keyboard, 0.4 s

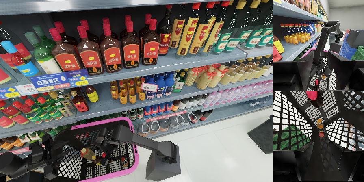R -159 937 195, 33 94 -12, 37 -1 93, 46. L -328 577 153, 84 17 52, 53 -1 -85, 40. Camera 736, 0 75 66, 100 0 0

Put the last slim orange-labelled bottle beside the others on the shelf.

R> d16 f51 s2 L> x1
